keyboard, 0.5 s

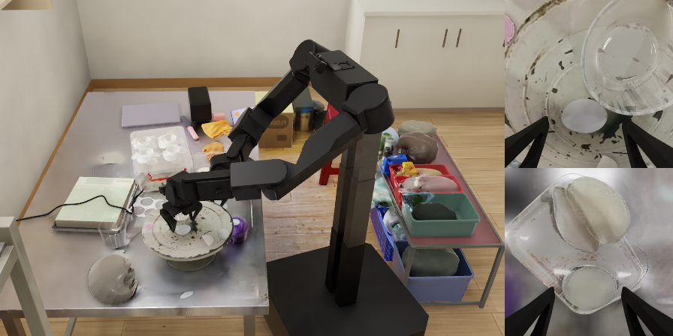R -135 1253 1599, -7 100 -1, -14 0 99, 69. L -229 1130 1330, -3 100 4, 73 -1 68, 76. Camera 1278, 0 56 83, 100 0 0

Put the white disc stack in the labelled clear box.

L> a1 r1
